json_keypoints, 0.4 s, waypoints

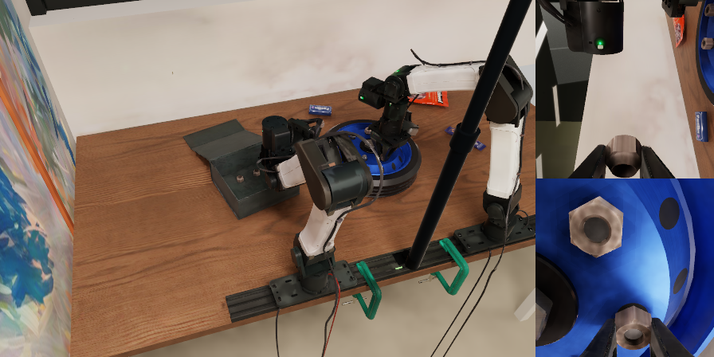R 299 -78 94, -2 0 -100, -95 -31 2, 20. L 318 131 232, 52 -85 -2, -3 1 -100, 20. Camera -487 511 912, 68 -21 -70, -29 -96 0
{"right": {"points": [300.8, -78.8, 213.8, 317.6, -72.2, 93.5, 279.7, -84.6, 94.1]}, "left": {"points": [255.6, 233.1, 234.4, 317.7, 130.9, 212.4, 318.8, 130.7, 251.9]}}

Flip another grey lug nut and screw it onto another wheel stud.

{"right": {"points": [283.7, -97.7, 237.9, 329.4, -67.1, 125.3, 263.7, -94.5, 114.2]}, "left": {"points": [244.0, 205.7, 232.9, 294.8, 97.2, 214.7, 295.6, 97.1, 248.1]}}
